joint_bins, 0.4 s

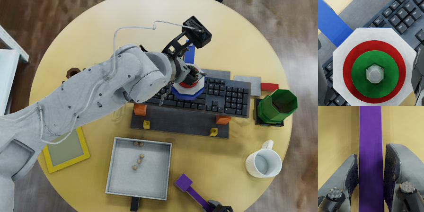R joints -104 -20 41 -118 -64 6 -4, 195 -141 26, 48 67 -57, 82 -58 0, 22. L joints 18 -67 -27 -88 27 12 -57, 559 -17 285, 52 -48 -70, -67 -74 1, 70. Camera 221 22 918, 31 5 -95, 16 -99 0

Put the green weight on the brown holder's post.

128 128 128 128 128 128 128 0 131 127 130 132 130 126 133 150
